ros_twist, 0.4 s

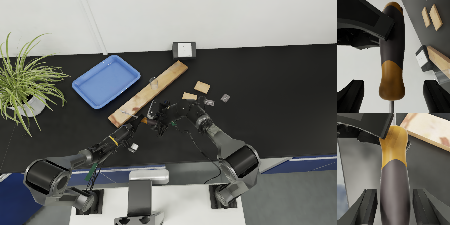R 290 -5 176, 12 61 -78, 97 -24 -4, 29. L 305 58 186, 67 -74 -4, 21 25 -95, 63. Camera -83 -50 968, 47 -2 -88, -4 -100 0

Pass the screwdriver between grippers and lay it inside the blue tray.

right_twist: {linear: {x: -0.002, y: 0.000, z: 0.000}, angular: {x: 0.00, y: 0.01, z: 0.00}}
right_gripper: {position: 0.010}
left_twist: {linear: {x: -0.001, y: 0.000, z: 0.001}, angular: {x: 0.00, y: 0.00, z: 0.01}}
left_gripper: {position: 0.010}
